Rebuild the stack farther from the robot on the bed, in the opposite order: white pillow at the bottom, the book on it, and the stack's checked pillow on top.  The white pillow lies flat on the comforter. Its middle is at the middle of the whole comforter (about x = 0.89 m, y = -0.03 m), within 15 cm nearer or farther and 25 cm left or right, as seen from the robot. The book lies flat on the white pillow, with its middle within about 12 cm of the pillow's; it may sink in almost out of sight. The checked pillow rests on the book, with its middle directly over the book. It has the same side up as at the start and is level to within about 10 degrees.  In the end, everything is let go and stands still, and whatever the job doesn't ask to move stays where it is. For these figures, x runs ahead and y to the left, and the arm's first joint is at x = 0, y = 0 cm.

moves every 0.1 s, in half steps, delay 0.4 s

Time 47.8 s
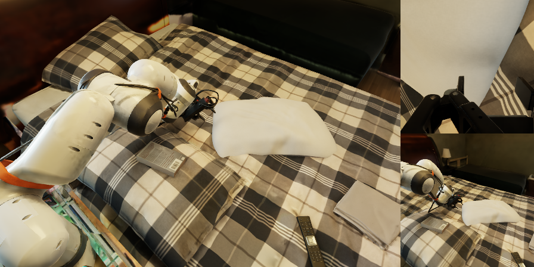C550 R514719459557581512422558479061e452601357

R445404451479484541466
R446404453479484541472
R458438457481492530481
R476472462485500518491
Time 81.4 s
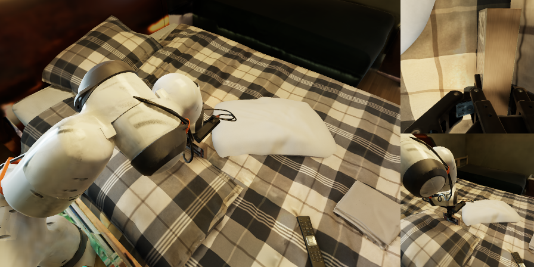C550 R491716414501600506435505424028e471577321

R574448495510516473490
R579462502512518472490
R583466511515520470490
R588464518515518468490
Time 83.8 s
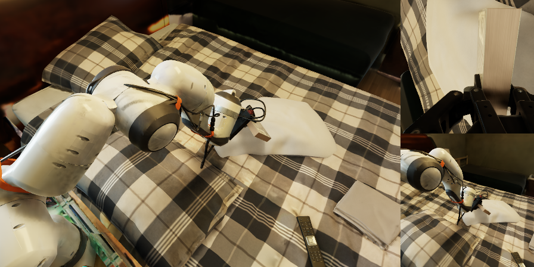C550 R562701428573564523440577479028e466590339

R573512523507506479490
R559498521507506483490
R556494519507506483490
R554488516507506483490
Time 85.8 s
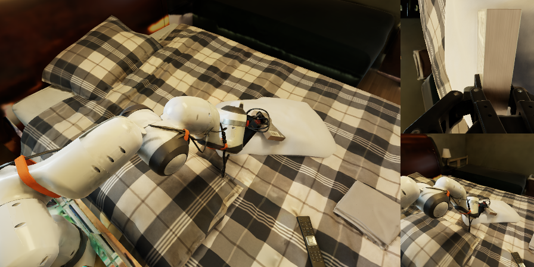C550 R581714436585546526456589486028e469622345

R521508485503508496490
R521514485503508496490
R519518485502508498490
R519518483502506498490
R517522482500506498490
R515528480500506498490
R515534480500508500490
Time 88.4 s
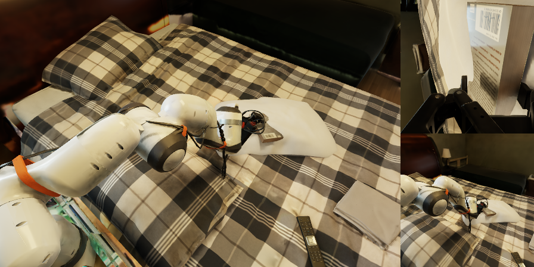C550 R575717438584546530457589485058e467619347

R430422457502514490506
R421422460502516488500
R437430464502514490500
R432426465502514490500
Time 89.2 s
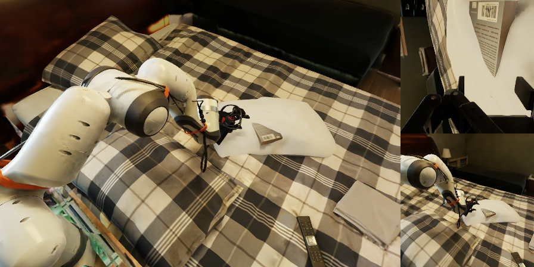C550 R553705434586543526459590487065e457593350

R430426469503516490509
R422422468504516488507
R438430470502514490500
R434428470502514490500
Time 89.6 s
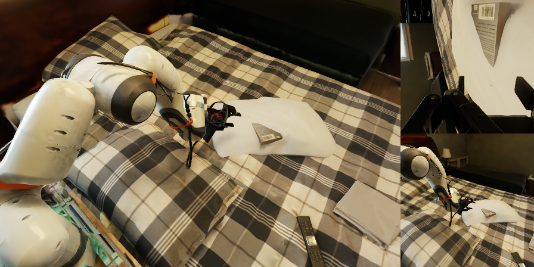C550 R543700433589540522461592489065e451585351

R430426469503516490500
R422422468504516488500
R438430472502514490500
R434428472502514490509
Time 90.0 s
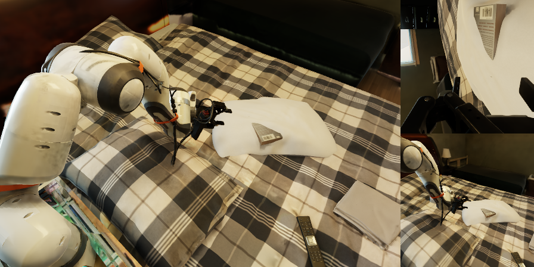C550 R533695432591537519464593491074e445578351

R432428469502514490509
R426426468502516490507
R438432472502514490500
R443434473502512490504
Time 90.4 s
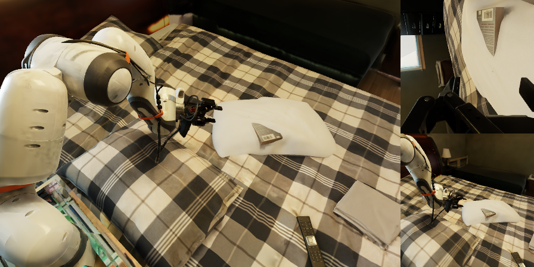C550 R522689430593534515466594493074e439573351

R453438475501510492500
R460442474501512492500
R465446474501510492500
R471450477501510492500
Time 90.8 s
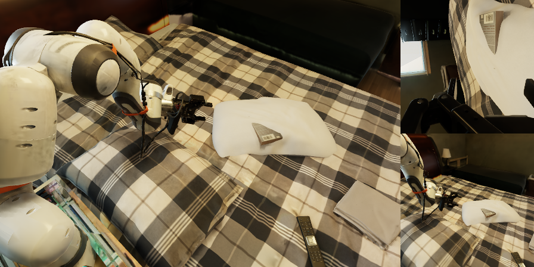C550 R512684429594532511469595496083e433569350

R475454478501510494500
R479456479501510494500
R481456481501508494500
R481456481501508494500
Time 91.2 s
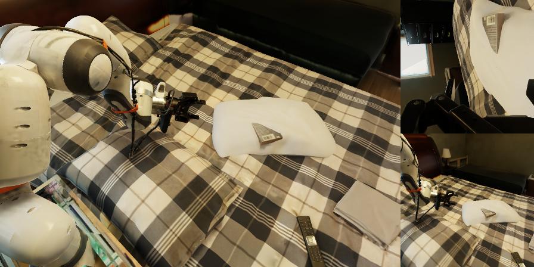C550 R506680428595530509471596497087e430566349

R481456481501508494500
R485458481501508496500
R489460482501508496500
R495462481501508496500
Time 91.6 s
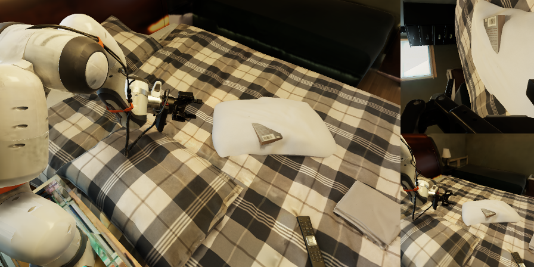C550 R503679428596529508472596497087e428565349

R497464481501506496500
R497466481501506496500
R497466483501506496500
R496470485501506496500
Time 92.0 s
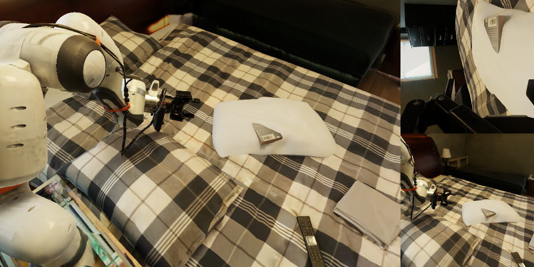C550 R501678428596528507472596498087e427565349

R497480491
R501490494
hold
R504504501
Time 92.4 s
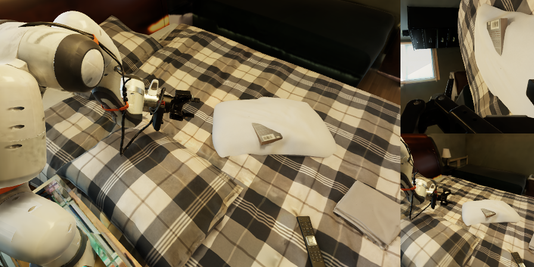C550 R501675426596527506473596499087e427564348

R504504501
R504504503
R504504503
R502504502
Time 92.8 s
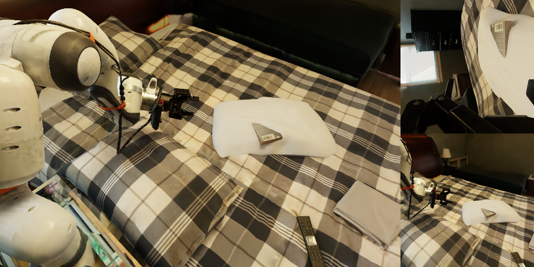C550 R500673425596526505474597500087e426562347

R501504504
R501504504
R501504504
R501504504
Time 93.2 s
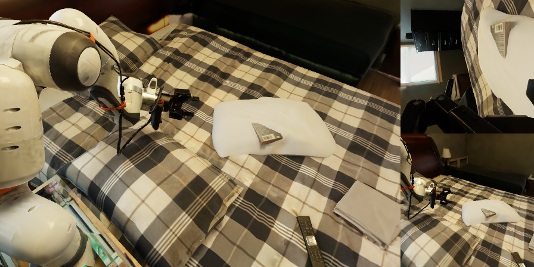C550 R500673425596526504474597499087e426562347

R501504504
R501504504
R501504504
R501504504
R501504504
R499502504
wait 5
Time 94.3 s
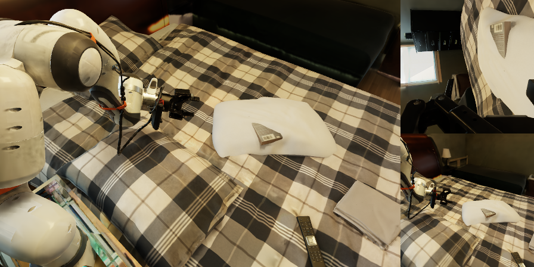C550 R500673425596526504474597499087e427563347

R471500491
R442500485500498498500
R417498477
R429494475
R424488470501498492500
R422482466503498492500
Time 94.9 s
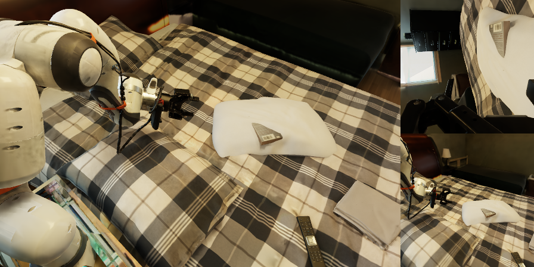C550 R499674426596527504473596499087e426563347

R411478462505498493500
R430476467507498493500
R429474465507498493500
R425474462507498493500
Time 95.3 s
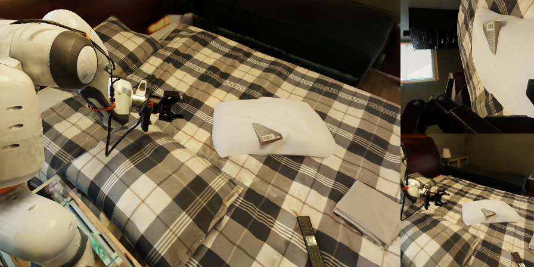C550 R488676424596527505474596496087e423562348

R415474459507498491500
R434474466507498493500
R430476467507498493500
R427476464507498493500
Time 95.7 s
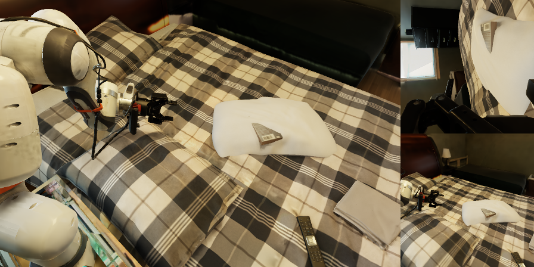C550 R477676422597525505475597495087e419562348

R417476463507498491500
R436476468507498491500
R432476467509498491500
R430476467509498493500
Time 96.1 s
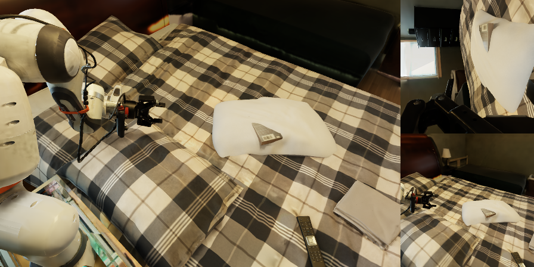C550 R466676419597524506477597495087e414561348

R418478465509498493500
R438478472507498493500
R434480472507498491500
R432482469507498491500
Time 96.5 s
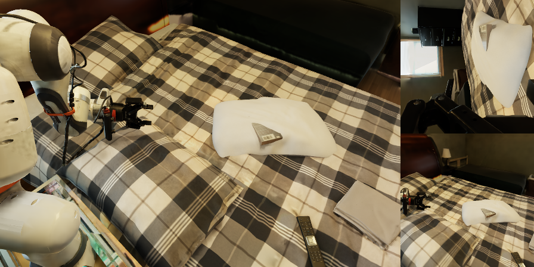C550 R454675416597522506479598495087e410561348

R420484467509498491500
R439488474509498493500
R435490474509498493500
R433490474507498491500
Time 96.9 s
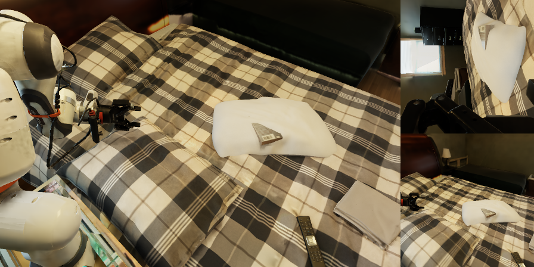C550 R443674413598520507480598495087e405561348

R421490472507498491500
R438492480509498491500
R432494483509498493500
R430496483509500493500
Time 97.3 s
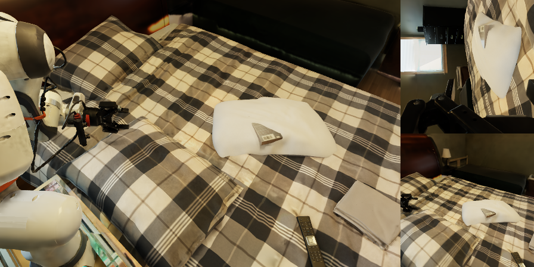C550 R432674409598519508482598495087e401561348

R418496479509500491500
R438496484509500493500
R432502483509500493500
R430504481509502493500
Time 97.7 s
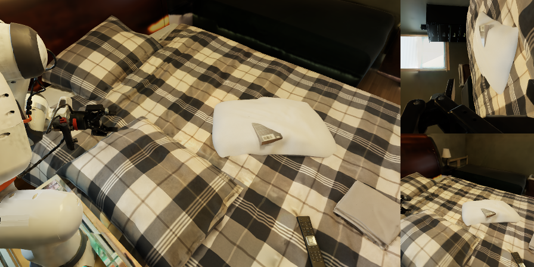C550 R421673406598517509484599495087e396562349

R418506479509502493500
R438504484509502493500
R434508484509502495500
R430510481509502495500
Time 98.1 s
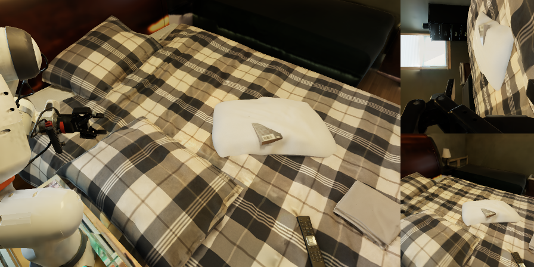C550 R410674403598515510485599494087e391565350

R418514479511502496500
R438508484511502496500
R432510483511500494500
R430512481509502493500
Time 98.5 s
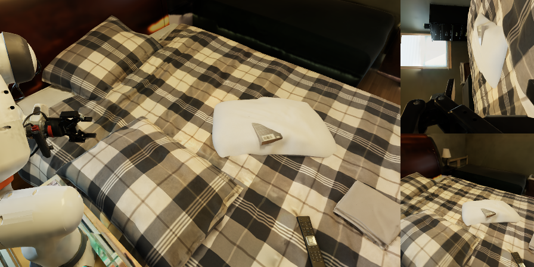C550 R400676400598515510486599494087e386568352

R418516477509502493500
R436512484511502496500
R432512483511502496500
R430512481511502496500
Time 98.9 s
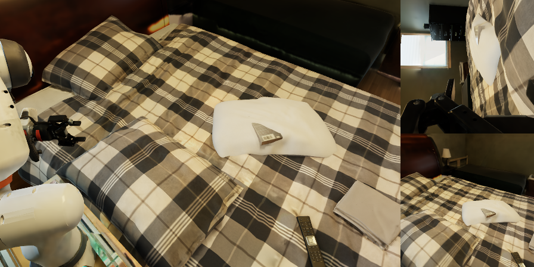C550 R389678397598515510486599494087e380573353

R418514479511502494500
R438510484511502494500
R432512481511502494500
R428514481511502494500
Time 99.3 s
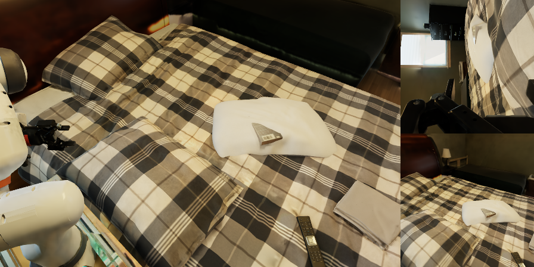C550 R378681394598515510486599494087e374578354

R418516477511504496500
R436512482511502496500
R432512481511502496500
R428514481511502494500
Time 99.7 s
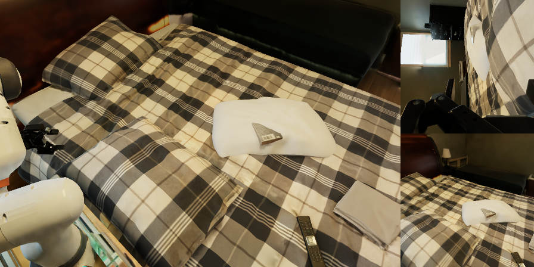C550 R368683391598514511487599494087e368583354

R417518477511504494500
R434514482511502494500
R436528482511502494500
R440540485511502494500
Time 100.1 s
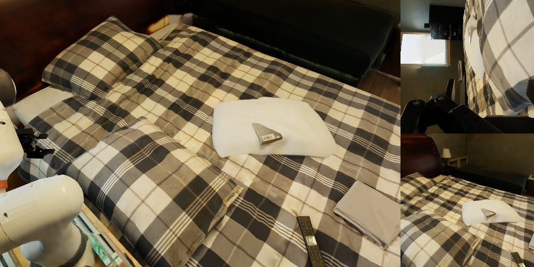C550 R357686388598514511487599494087e362590352

R441546487511504494500
R453562489511504492500
R465576493511502492500
R478564497509502491500
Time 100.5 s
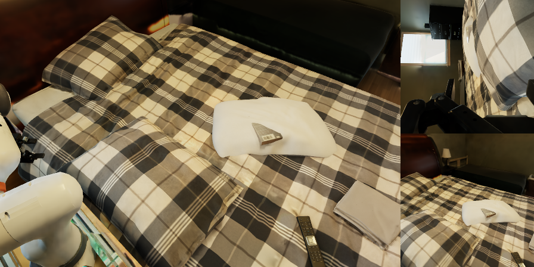C550 R347689385598514511487599494087e355597350

R490568502509502491500
R495572507511500492500
R496556512511500492500
R496562514511498492500
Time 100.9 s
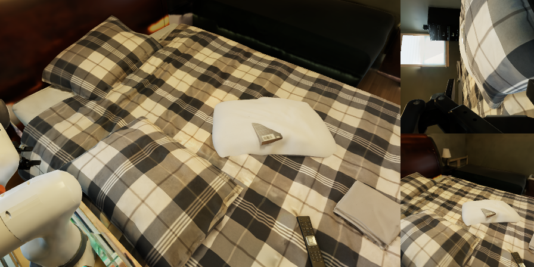C550 R340699383599513510487599494087e349608348

R494562515511496494500
R491560517511494494500
R491542517509492493500
R491536517509492495500
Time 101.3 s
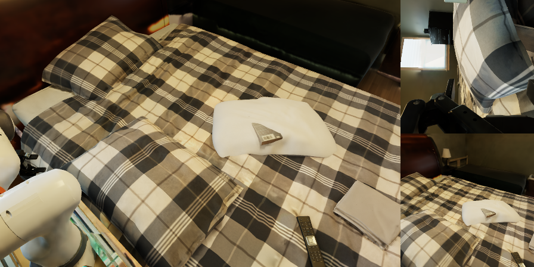C550 R341710381599512507489599495087e347619346

R491530519509492495500
R491526519511492496500
R491524519511492496500
R493522519509492495500
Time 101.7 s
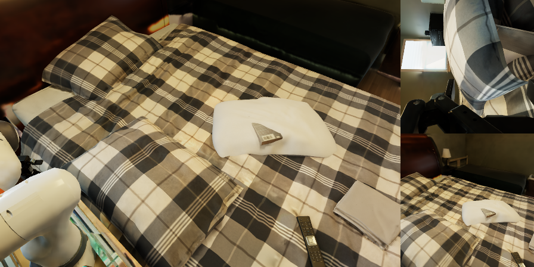C550 R341719381599510507490599495087e345628344

R493518519509492495500
R493516519509492495500e483528467
R493516519509492495500e483526467
R492514515509492497500
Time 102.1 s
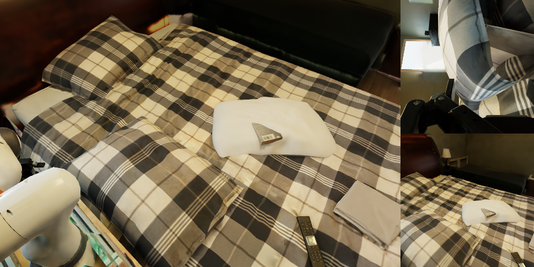C550 R341724381599510506491599495087e345634342

R490510513508492499500
R490506511508494499500
R492502511508496499500
R494500511508496499500
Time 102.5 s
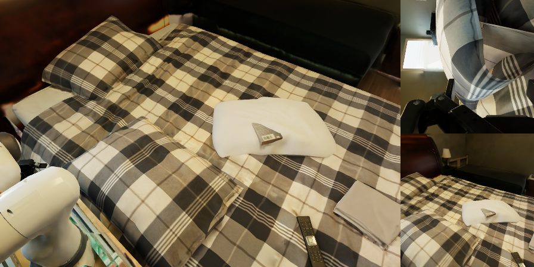C550 R341726382599508507492600496087e344637340

R494500511508494499500
R495500507506494499500
R495500503
hold
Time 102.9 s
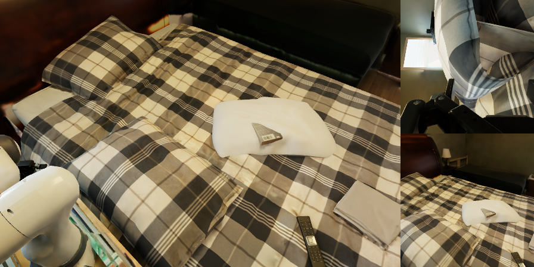C550 R341727382599508508493600496087e343639338

hold
hold
hold
hold
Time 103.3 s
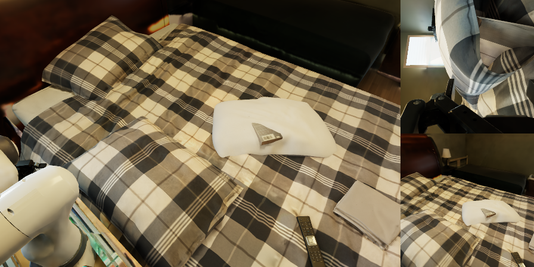C550 R340727383599507510493600499087e342639337

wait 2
R514502498500506500500
R529502496500510500500
R541502496500512500500
R549500495502512500500
R554498494502512498500
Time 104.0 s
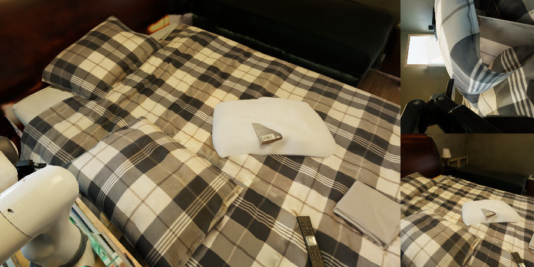C550 R340727383599507511493600499087e342639337

R552494492502512498500
R546490491500510498500
R540486490500508500500e508450526
R534482491e505448521
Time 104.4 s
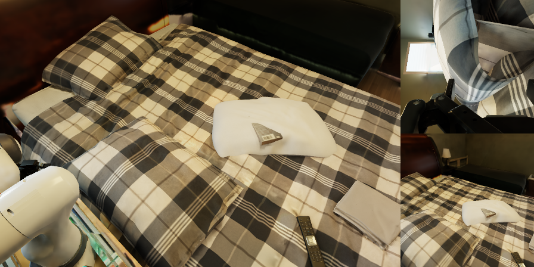C550 R345728383600507505493600499087e344639340

R523480493
R519478495502502498500
R521480493
R525482494502504498500
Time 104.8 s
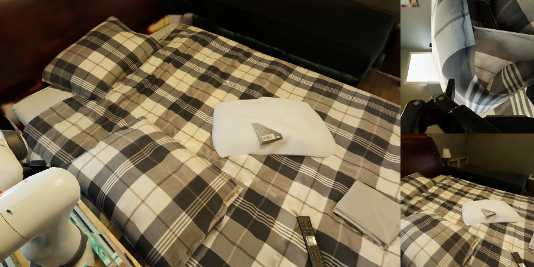C550 R351730382600506498494600499087e346639343

R527484494
R525484496
R519484497
R513482496
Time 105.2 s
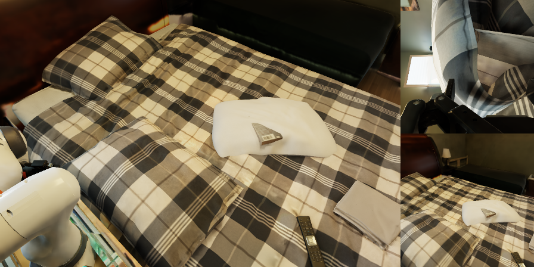C550 R354730382600506496494600499087e347636344

R509482495
R507482495
R505482497
R505484497
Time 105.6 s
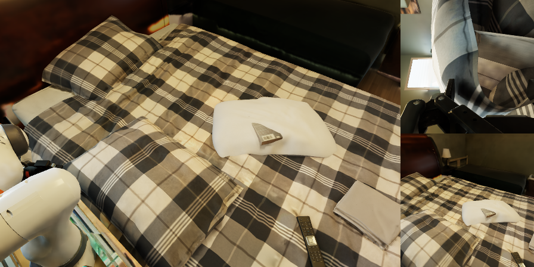C550 R356730382600505494495600500087e348636345

R507486495
R507490493
R509494493
R509494493
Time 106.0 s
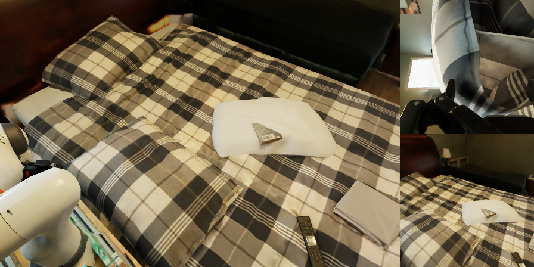C550 R356729382600505495495600500087e348634346

R507496495498502498460
R502498498498502498460
R500498500498502500460
R498498502500502500460
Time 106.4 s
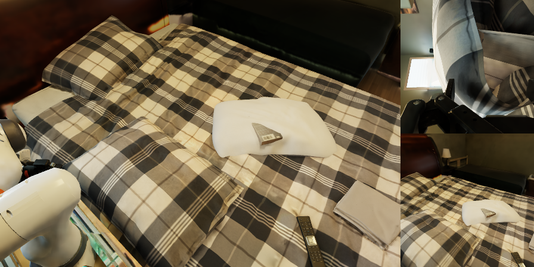C550 R357728382600506495494600501087e348632347

R496496501500502500460
R496498499500500500460
R496498499500500500460
R496498499500500500460
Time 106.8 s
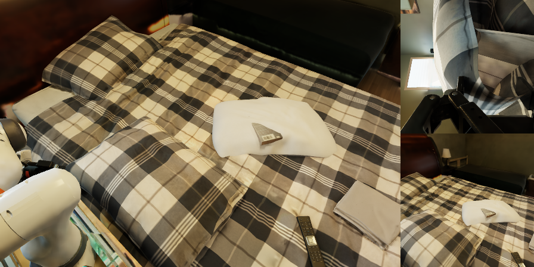C550 R358728381600506495494600500063e348631347

R496498499
R496498499
R496500501
R496500501
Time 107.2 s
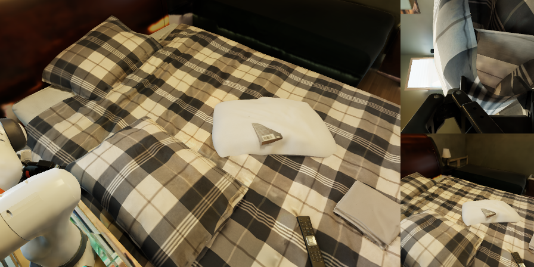C550 R358728381600506495494600500060e348631347

R496500501
R496500501
R496500501
R498502502
R498502502
R498502502
R498502502
R498504502
R498504502
R500504502
R500510502
R500514500
R500520500
R500524500
R500530500
R500534500
R500532502
R500528502
R500524502
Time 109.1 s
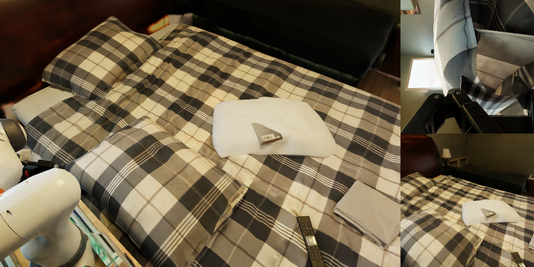C550 R357727381600505494495600501059e348631347

R499522504
R499520504
R499520504
R499520504
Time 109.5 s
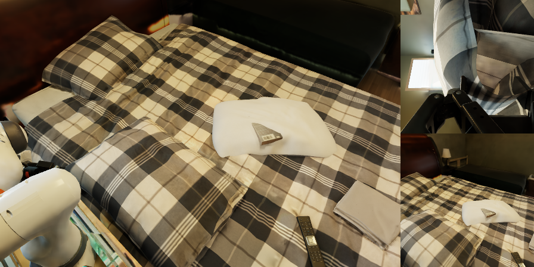C550 R357729381600505494495600500059e348633346

R499516504
R499512504
R501510504
R501508504
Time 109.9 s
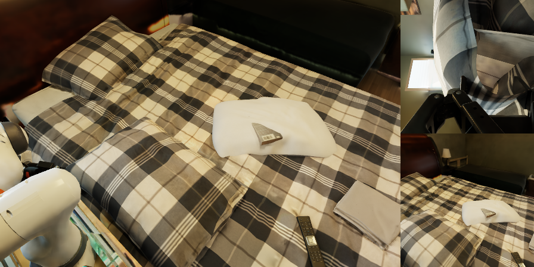C550 R357730381600505494495600500059e348634346

R501508504
R501516504
R501522504
R500522498500496502490
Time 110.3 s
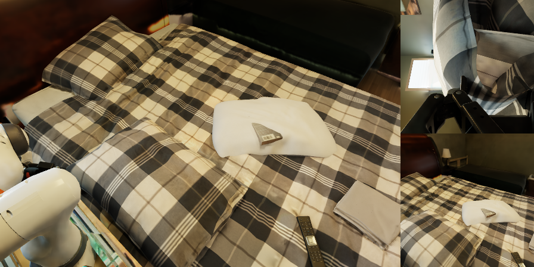C550 R357730381600505494495600500059e348635346

R499522492500492502490
R499520492500492502490
R500520486500490502490
R499520480498486502490
R499520480498488502490e484484487
R498520473497486504490e482476485
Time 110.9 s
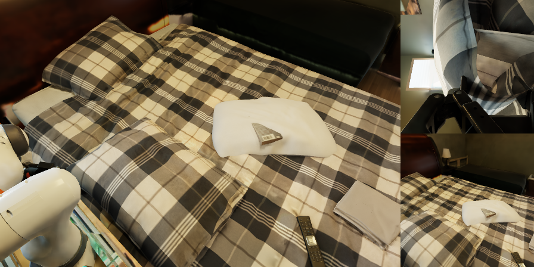C550 R357730381600504495496600500059e348636345

R499520469497486506490
R501520470495490505490
R503520470495494507490
R504522474495496507490
